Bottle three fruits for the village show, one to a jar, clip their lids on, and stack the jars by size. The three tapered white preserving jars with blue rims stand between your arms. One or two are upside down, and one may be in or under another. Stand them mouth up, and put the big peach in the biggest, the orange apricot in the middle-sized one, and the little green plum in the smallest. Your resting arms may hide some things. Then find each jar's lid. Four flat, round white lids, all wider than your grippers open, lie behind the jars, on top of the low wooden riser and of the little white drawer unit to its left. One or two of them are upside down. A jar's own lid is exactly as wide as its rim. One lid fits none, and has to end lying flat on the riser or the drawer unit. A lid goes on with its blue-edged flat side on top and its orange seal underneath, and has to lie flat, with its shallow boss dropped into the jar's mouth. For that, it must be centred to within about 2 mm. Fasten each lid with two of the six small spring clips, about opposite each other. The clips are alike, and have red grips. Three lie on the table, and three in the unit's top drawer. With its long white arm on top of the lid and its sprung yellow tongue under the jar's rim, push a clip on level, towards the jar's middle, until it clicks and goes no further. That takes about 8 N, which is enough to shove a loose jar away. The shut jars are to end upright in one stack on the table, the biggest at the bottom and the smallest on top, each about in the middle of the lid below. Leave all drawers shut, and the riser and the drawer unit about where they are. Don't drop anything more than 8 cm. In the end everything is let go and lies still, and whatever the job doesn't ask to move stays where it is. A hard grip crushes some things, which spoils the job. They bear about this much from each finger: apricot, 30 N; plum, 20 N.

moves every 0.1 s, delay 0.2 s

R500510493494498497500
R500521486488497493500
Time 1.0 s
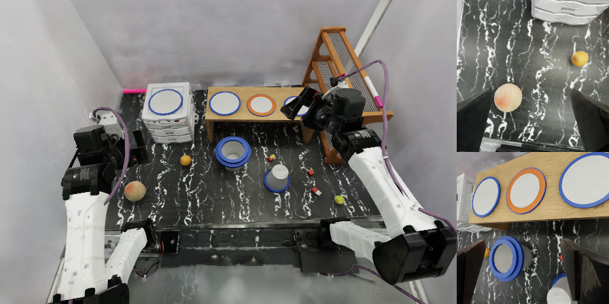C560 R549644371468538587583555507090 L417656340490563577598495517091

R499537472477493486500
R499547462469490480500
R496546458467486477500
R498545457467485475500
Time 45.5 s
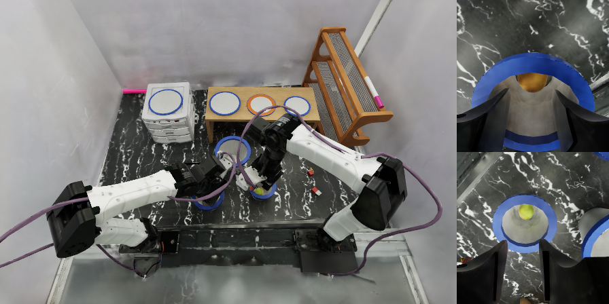C560 R522678322473592471424499565037 L478697319526591532578500437047

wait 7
L497495498499500501500
R501500499 L495491497498500502500
L492479495497500503500
L491468494497500504500
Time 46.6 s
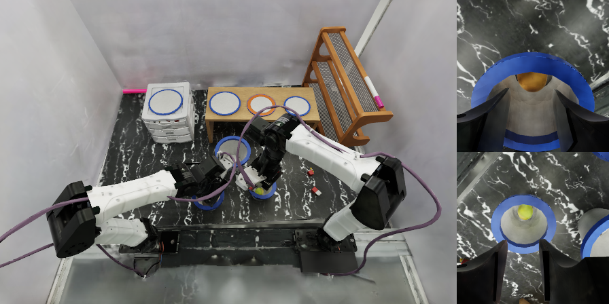C560 R521678322473592470424499565037 L477697318525592531578500437047

L494457496499500502500
L495451498500500500500
L486456500501503499540
L476464501501507499540
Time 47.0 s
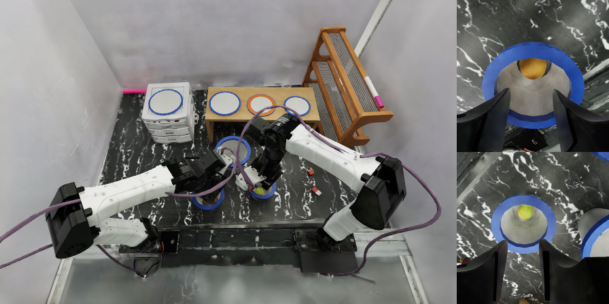C560 R521678322473592470424499565037 L477688318524592530577501437047

L453484501501513500533
L436497503501517501506
L425509502501520501500
L422518498500522502500
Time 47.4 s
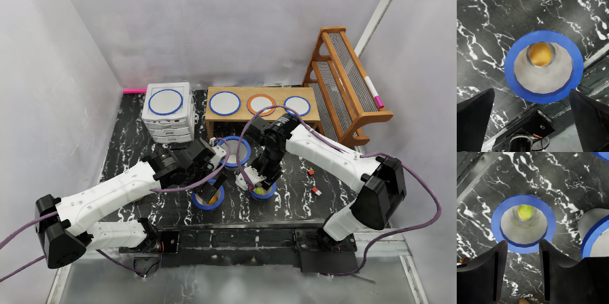C560 R521678322473592470424499565037 L471678320529591531575500433088

L424521498501524502500
L426521500501525502500
R505498508501508499536 L426520502502523502500
R508497516502515498536 L427519504502521502500
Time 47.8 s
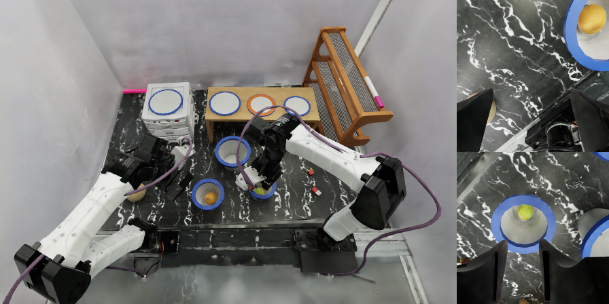C560 R521678322473592470424499565037 L448680323530590532570502429090

R516493533505531497527 L430521502499516500500
R522489549509544496500 L433521501497511498500
R526485560511551496500 L450516500498509496500
R527481566513553497500 L463507503501507496500
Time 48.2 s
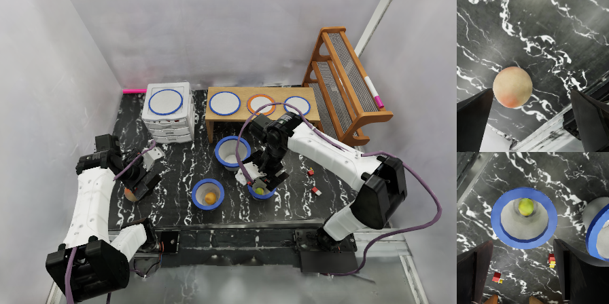C560 R524678326470592474435501576072 L418686326527591530567505426090

R525476568515553500500 L484500504503507497500
R524475569515553501500 L496495503504506497500
R525476568515553503500 L504495501503504496500
R525476569514554503500 L506497499501502496500
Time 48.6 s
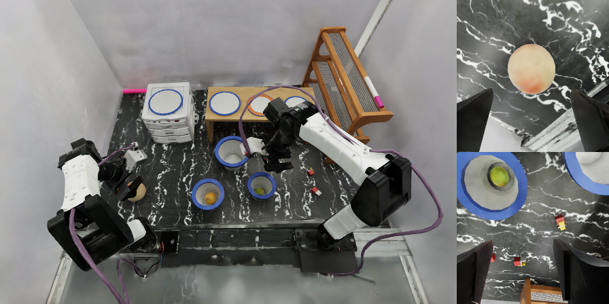C560 R532675341466594495479497598072 L404690327528592526564502424090

R526478570514554505500 L506497499501501495500
R526478572514554507500 L505497498500500496500
R527479572515554509500 L505497498500500496500
R527476573516555511500 L504498499
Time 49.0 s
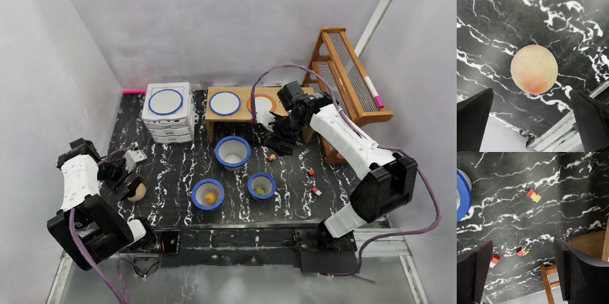C560 R540671357467593520527489596072 L404690327530592527562503422090

R528474573517555513500 L503500499
R529472574518555514500
R530472574520555516500
R531471574521555517500
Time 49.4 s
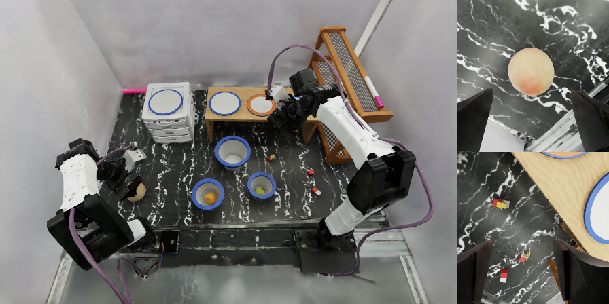C560 R548668373474588541570488570072 L406689327532591527562501422090

R532472571521551516500
R533471569521548515500
R528473559519538511500
R524475549517530508500
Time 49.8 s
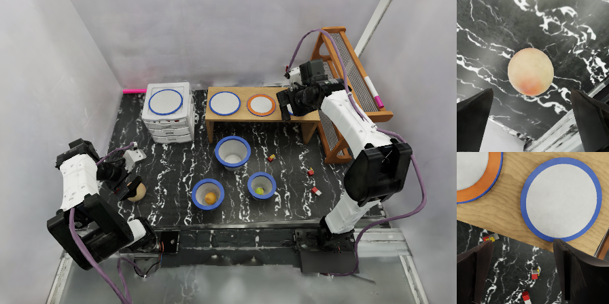C560 R555665388487580558595494530072 L406689327533591527562501422090

R517477536514520504500
R512478528512514501500
R511479522511510499500
R510481520510508499500
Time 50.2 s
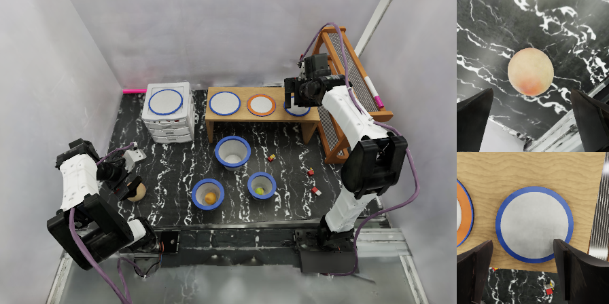C560 R560664397495576565600501506072 L406689327533591527562501422090

R510482519510507498500
R509482519510506498500
R509483517509505498500
R507488512507504498500
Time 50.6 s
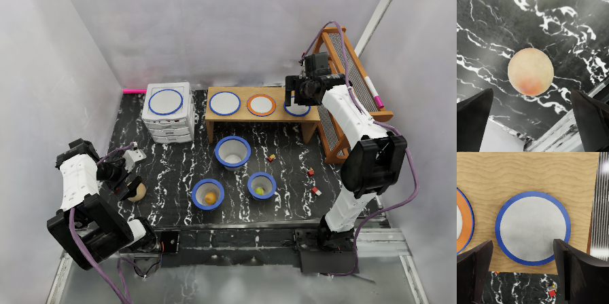C560 R560662399497574567600502502072 L406689327533591527562501422090

R505494507503502499500
R503500502
hold
R499502498
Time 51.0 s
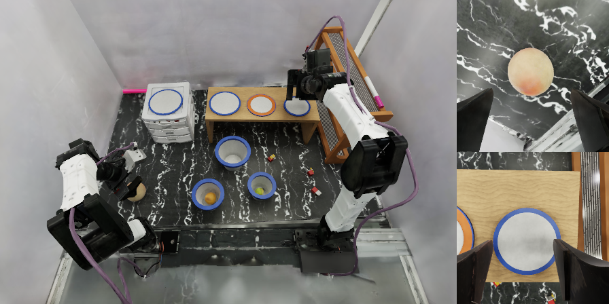C560 R562658403501569573600500498072 L406689327533591527562501422090

R499502498
R498502498
R498502498
R498502498
R498502498
R499502498
R498502498
R498501498
R499501498
R498501499
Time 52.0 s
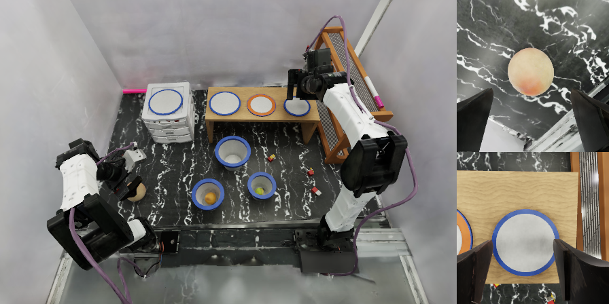C560 R563659403502569573600500498072 L406689327533591527562501422090

R498500499
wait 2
R500501505 L498505502501500501500
R501503511 L497509504
R502508523 L495520507503500502500
R503512531 L494528509503499502500
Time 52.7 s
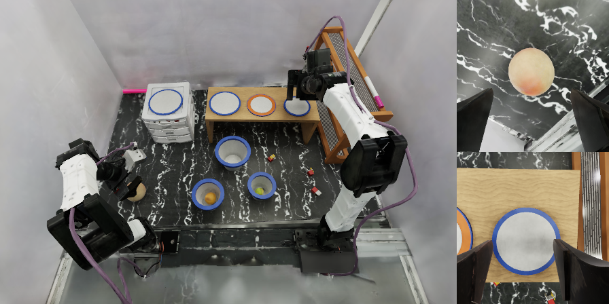C560 R562659403501569572600501498072 L405690327532591527562501422090

R505515532 L496532507503499502500
R506515528502501499500 L497531507
R505515517 L500527504501500501500
R504513510504500499500 L502525501500500500500
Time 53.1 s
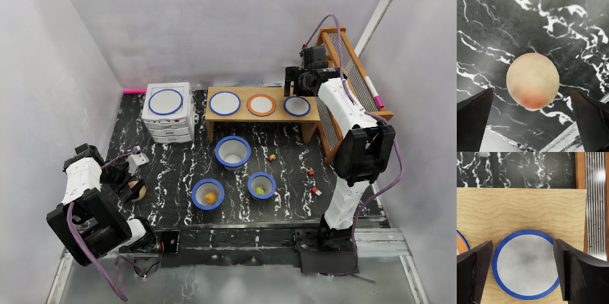C560 R562664411501571571600501498072 L405698327532591528562502422090

R504510506504500499500 L502517501
R504514502 L502511500499500500500
R505508501 L501504502
R504505500 L502502501
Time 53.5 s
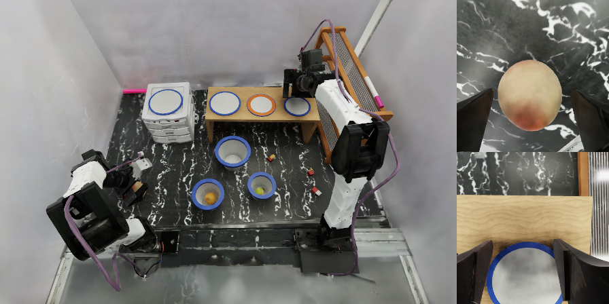C560 R562668414501570571600501498072 L405705327533591527562501422090

R505505498 L502501500500500500494
R505505497 L502501500500500500494
R505506496 L502501499500500500488
R505505496 L503501499499500500488
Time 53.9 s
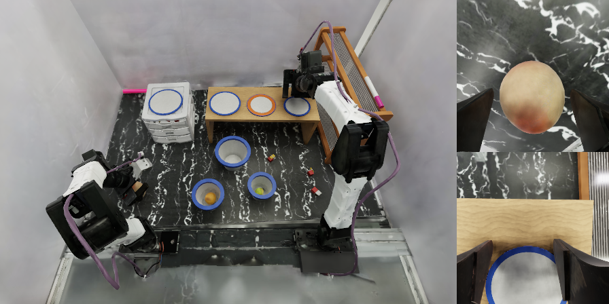C560 R562669415501569573600501498072 L405706328532590528563502422087

R505505496 L502501499499500500488
R504505496 L502500499500500500489
R504505496497501499500 L501500499500500500491
R504505496497501499500 L501500499500500500493
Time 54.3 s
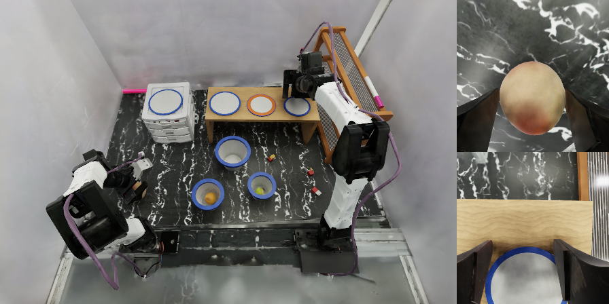C560 R562669415500567574600501499072 L405706328532591528563502422074

R504505496497501499500 L501500499500500500494
R504505496497501499500 L501500499500500500494
R504505496497501499500 L501500499500500500494
R504505496497501499500 L501500499500500500504
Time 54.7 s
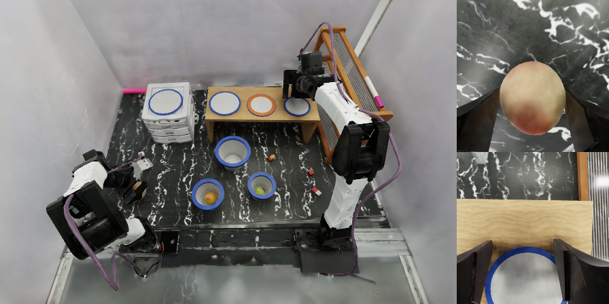C560 R562669415500567574600501499072 L405706328532591528563502422072

R504505496497501500500
R504505497497501500500
R504505496497501500500
R503505497497501500500
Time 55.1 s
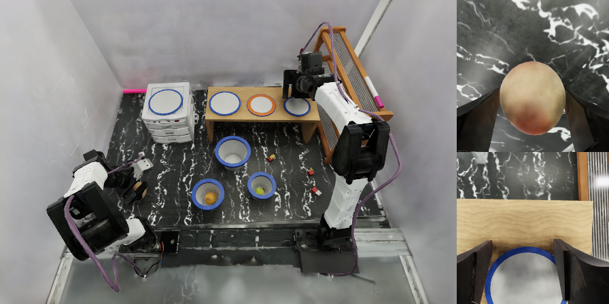C560 R562669415500567574600501499072 L406706327532591528563502422072

R503505496497501500500
R503505496497501500500
R503505497497501500500
R503505497497501500500
R503505497497501500500
R503505497497501500500
R503504497497501500500
R503505497497501500500 L502493497498500499500
R503504496497501500500 L504487494497500498500
R503505497497501500500 L511474496496501498500
R502504497 L515461501498503499500
R502504498 L528453513499508500500
R500504498 L541453517499512500500
R500504499 L554457519498517499500
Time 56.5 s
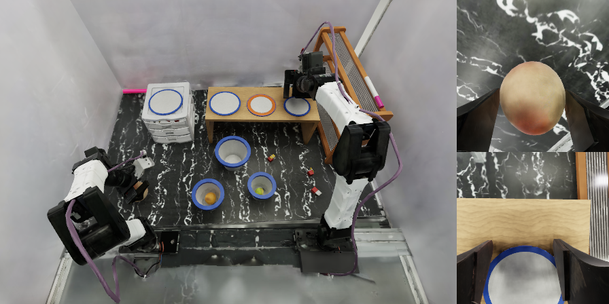C560 R563669415501568573600501498072 L409700327534591524560499420072

R499504499 L557460518498518500500
R499503499 L557460520499519500500
R499503499 L556460522499520500500
R500503499 L557462525499520500500
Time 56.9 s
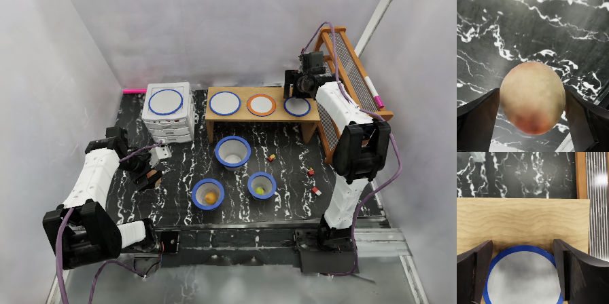C560 R563669414501568573600501498072 L427688333538591517540500408072

R499503500 L558463527500521501500
R499503500 L560471527500521501500
R499503500 L561478527501522501500
R499503500 L563489527500523501500
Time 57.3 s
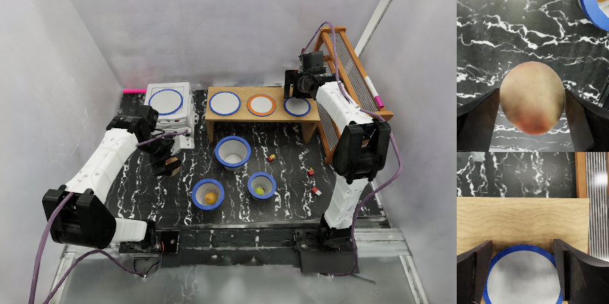C560 R563669414501568573600501498072 L446677341542591507515500401072

R499503500 L565495528501525501500
R499503500 L566498528501527501500
R499503500 L565499527501529501500
R499503500 L563498526501528500500
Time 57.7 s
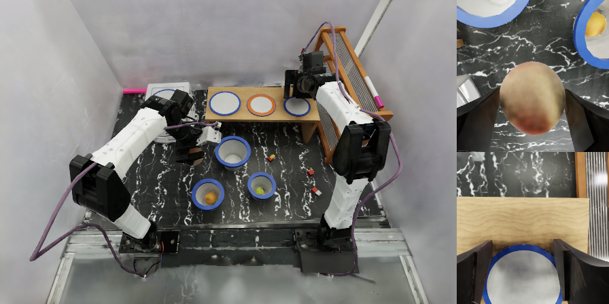C560 R564669414501568573600501498072 L468674348541591495489499401072

R499503500 L561498525500527500500
R499503500 L550498522501522499500
R499503500 L540498519502517499500
R499503500 L521497508501511499500
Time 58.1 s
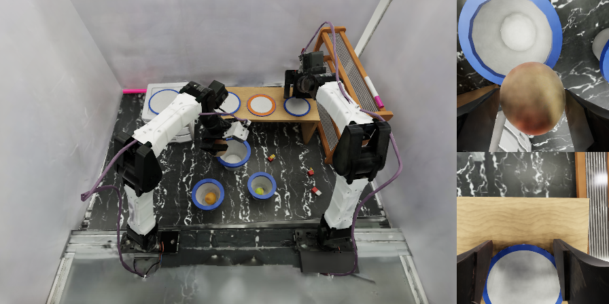C560 R564669414501568573600501498072 L489675357537592485464500407072

R499503500 L509494503500506499500
R499503500 L500494500500504499500
R499503500 L499495501500503499500
R499503500 L501496502501503498500
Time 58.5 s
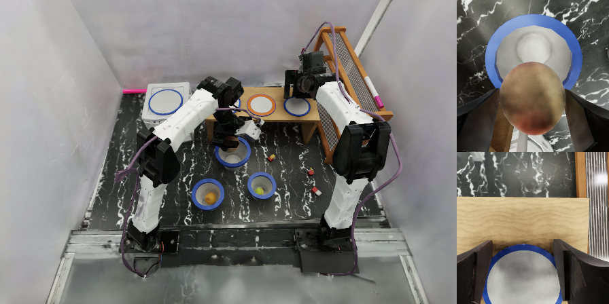C560 R564669414501568573600501498072 L497676360535592482455500411072

R499503500 L501496503501502498500
R499503500 L502497503501502498500
R499503500 L501498503
R499503500 L501500502
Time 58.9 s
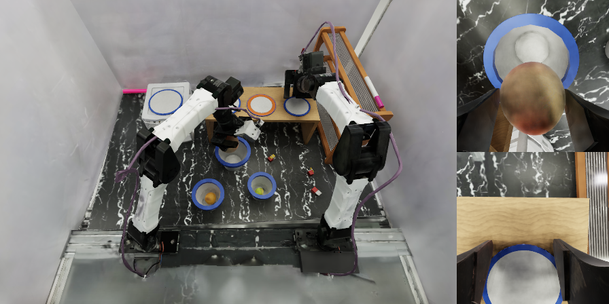C560 R564669414501568573600501498072 L497675360535592482453500412072

R499503500
R499503500
R499503500
R499503500
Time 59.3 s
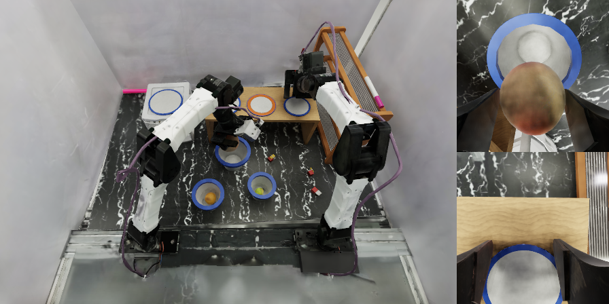C560 R564669414501568573600501498072 L497675360535592482452501412072

R499503500
R499503500
R499503500
R499503500
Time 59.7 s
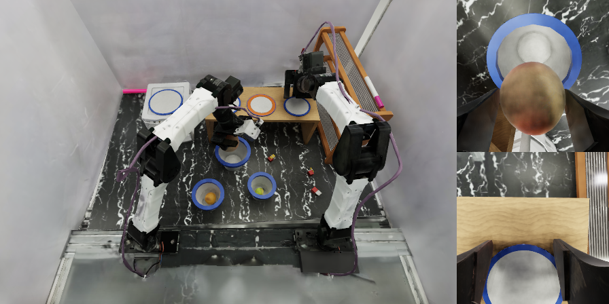C560 R564669414501568573600501498072 L497675360536591481452501412072

R499501498 L504500498501499500500
R500500496501500500500 L508501497
R499500489 L514507496503499499500
R499501482 L520513496504500498500
R499502475 L518522497504500498500
R498502470 L515522499505500497500
R497503468 L509521503505499497500
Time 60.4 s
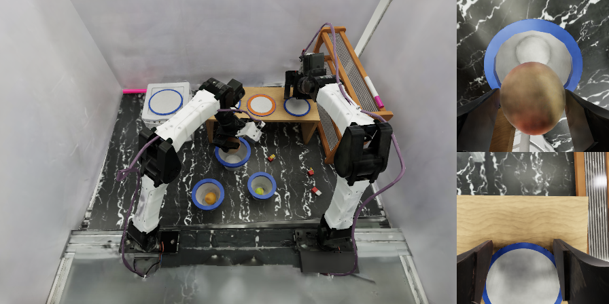C560 R564669413501567574600501498072 L499679359535591480452499412072

R495504468 L507518504506498497500
R494505471 L505514503506498497500
R493505475497499500500 L503514501505498498500
R494505482497499500500 L502509500504499498500
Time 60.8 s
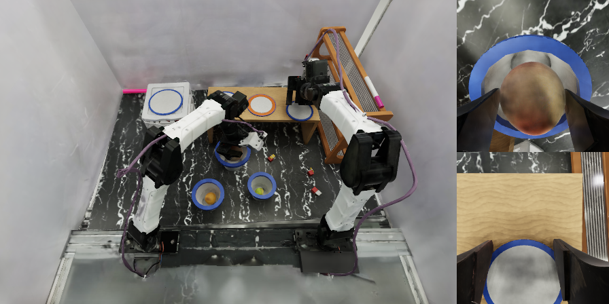C560 R565669406502567575600500496072 L501690357534591478451497413072

R493505486497498501500 L502505500504499498500
R492504487497498500500 L502498500504499498500
R493503488496498500500 L502495501504499498500
R493498491495498500500 L502492500504499499514
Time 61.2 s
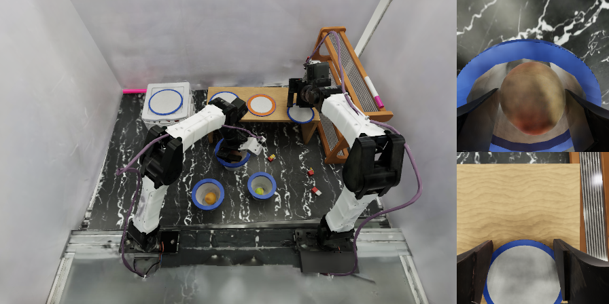C560 R566669404503567575600500496072 L501696357534591478451497413072

R493494494494498500500 L502491500504499499506
R493485503495498500500 L501491499504499499500
R493476514 L500494498503499500500
R492471519503497501500 L500494499
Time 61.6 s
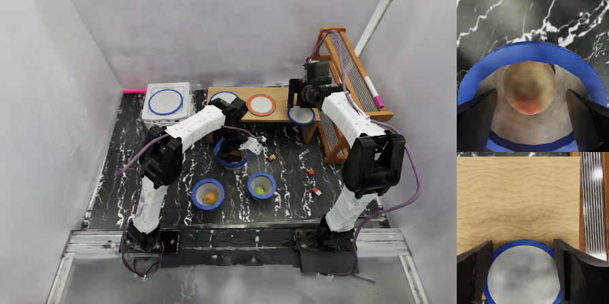C560 R566669402503570571600499496072 L501696358535591479451499413079

R490467522508497501500 L499494500
R490467518511497502500 L499497501
R491467517512497502500
R490467517513497502500 L499502500
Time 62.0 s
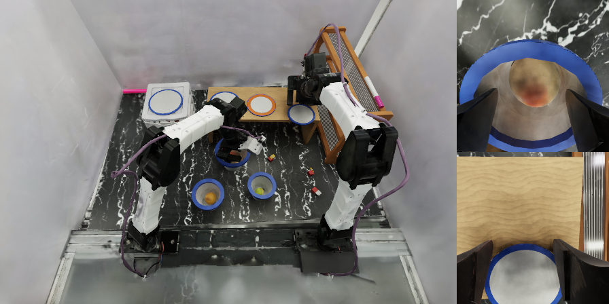C560 R566669404504577564600498496072 L501694357536591481453501412078

R491467518514497502500
R490467519514497503500
R490467519514497503500
R490467519514497503500
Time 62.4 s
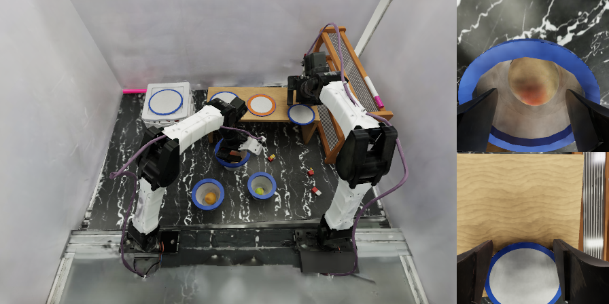C560 R566669403505577563600498496072 L501694357535592482453501412078

R491472517513497502500
R493479513510498502500
R495483509508498501500
R496486505506498501500
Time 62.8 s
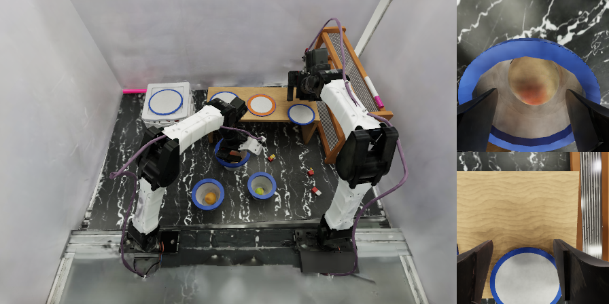C560 R565665406503573568600499496072 L501694357535592482453501412078

R497489502504499500500
R498491500
R499495498
R499499498
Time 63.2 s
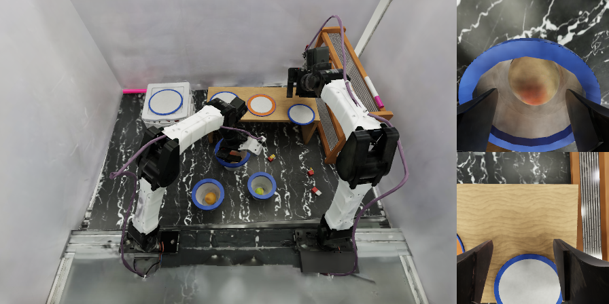C560 R564662409502570572600500497072 L501694357535592482453501412078

hold
R500502499
R501502499
R502502499
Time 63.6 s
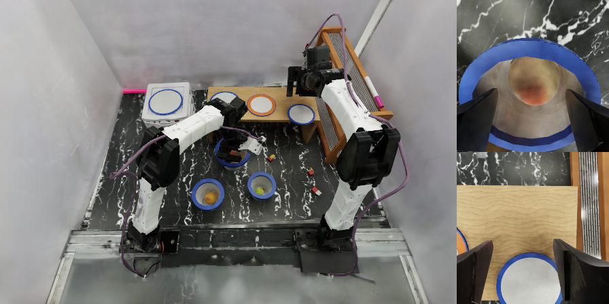C560 R564660409501569573600500498072 L501694357535592482453501412078

R502502499
R502502499
R502502499
R501502499
R501502499
R502502499
R501502499
R501502499
R501502499
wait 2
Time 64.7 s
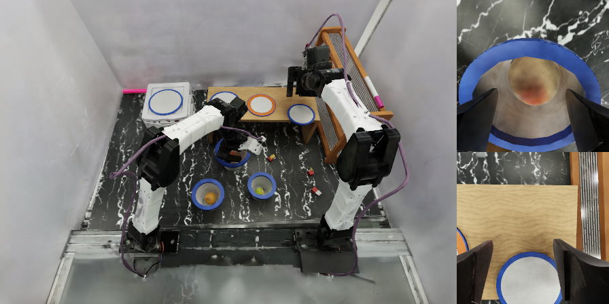C560 R564660408502569572600500498072 L501694357535592482453501412078

R501494497504496494460 L498495498499500501500
R502487494508492488460 L497490496498500501500
R503475482515484476468 L494478493497500502500
R502464473520478467500 L493466491496500503500
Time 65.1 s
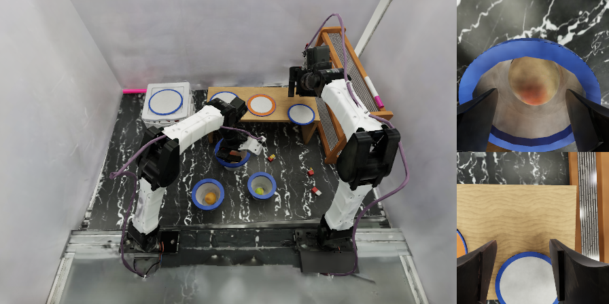C560 R564660408502569573600498499048 L501694357535592482453501412078

R503461466524478460500 L496454496499500501500
R504460467527480456500 L498449501503499499500
R504470467527484455500 L489457513515497497500
R503480467525486454500 L480466524527494496500
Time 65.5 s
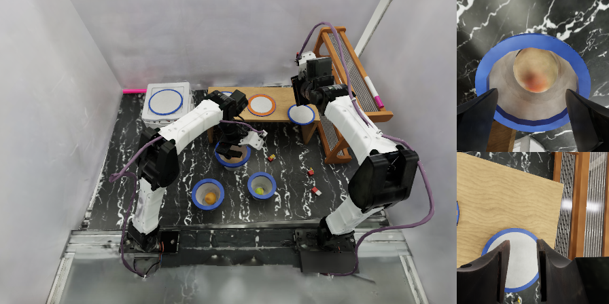C560 R564653396505557582594469516031 L501684358536592483453503412078

R502486466524487453500 L464470530539491495500
R501487464524487453500 L457464541550488491500
R501486462525488456500 L448462546556484490460
R500486461526489458500 L443462548559481491460
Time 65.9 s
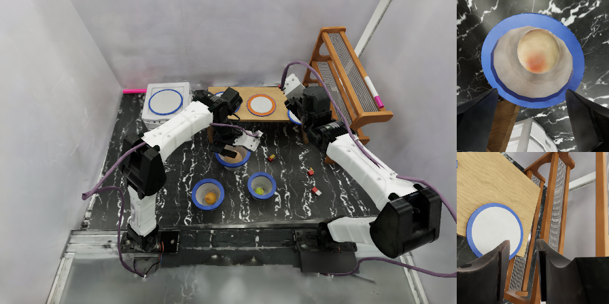C560 R563649382507535593568429521031 L494679358537593500455518412078

R500492469526492465500 L439464545559478492468
R500499477525495470500 L436463542560476493495
R501510489524499476500 L434459539560473492500
R501518494523501481500 L433455535560472491500
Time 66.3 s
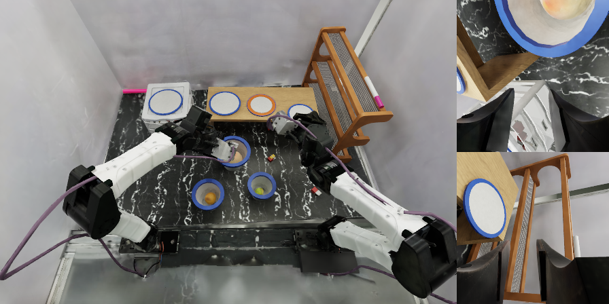C560 R562649369503513599532406511031 L475676363539580546471558424036

R499536502514500482500 L434452531557471490500
R498548505506499483500 L434451526555470490500
R500533506504499489500 L439457521549472491500
R501516506505499495500 L442464516544473492500
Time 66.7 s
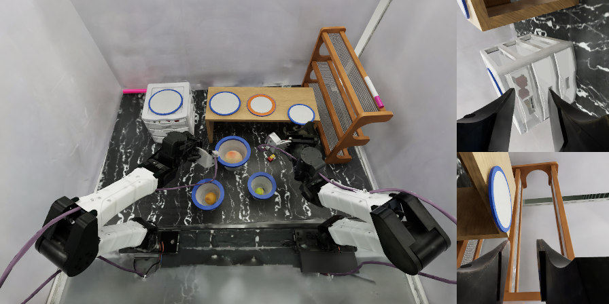C560 R562663368503503600508400503031 L455676368527549583488587452035

R502497503507499500500 L450480516532477495500
R502493500506498502500 L457493517522481498500
R502497499504498501500 L470489518517486498500
R502501499 L481484517514491498500
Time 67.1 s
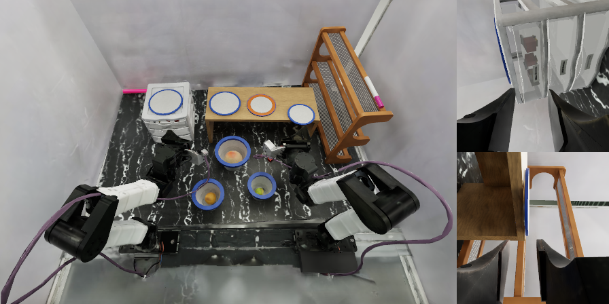C560 R561671370504503600499400503031 L441677371510525596498597475035

R501503499 L489478511513494498500
R501505499 L492475508512496498500
R501507499 L493476506510496498500
R501506499 L493480505509496499500
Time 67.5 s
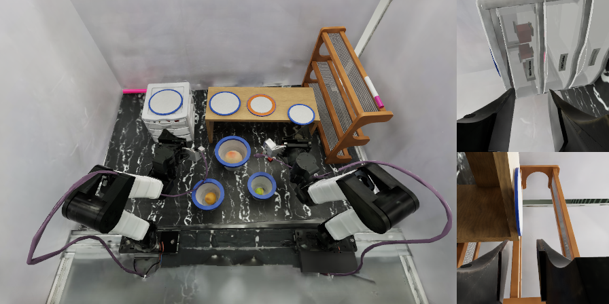C560 R562668370503498600500400498031 L435680375501520598499598480035

R500503499 L494482505508496499500
L494482505507496499500
L494485504506497499500
L495488504505497499500
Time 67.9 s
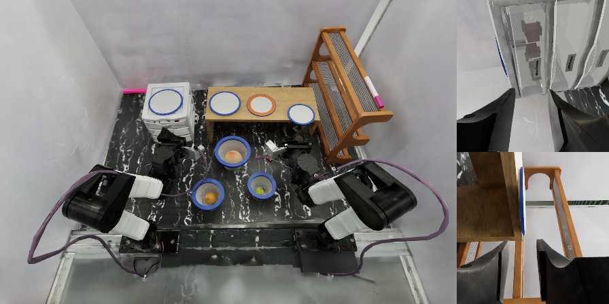C560 R562670370502499600500400499031 L435678376501516599500599484035

L498492502503498499500
L500496501
hold
L502502500
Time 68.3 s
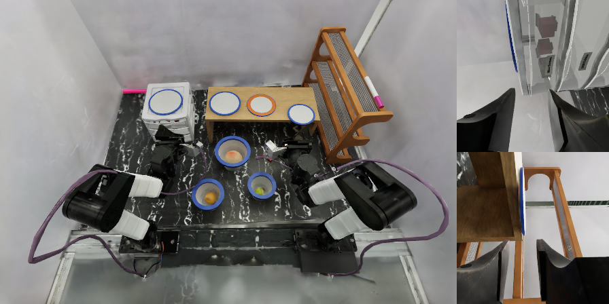C560 R562670370502499600500400499031 L433675377498511599501599489035

L502502500
L502502500
L502502500
L502502500
L501502500
L501503499
L500503499
L501502499
hold
